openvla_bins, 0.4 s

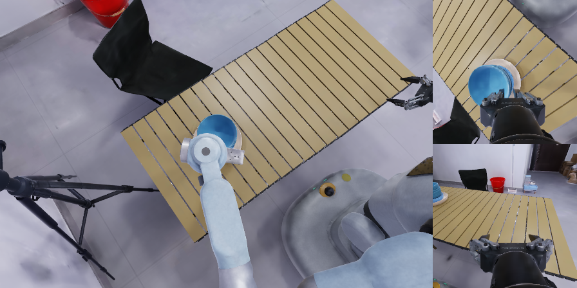R 634 -198 1022, -64 -30 71, 62 -74 24, 104. L -9 25 954, 4 1 100, -15 99 0, 25. Camera 1035, 0 -29 -96

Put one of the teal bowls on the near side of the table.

128 128 128 128 128 128 255 129 128 129 128 128 127 0
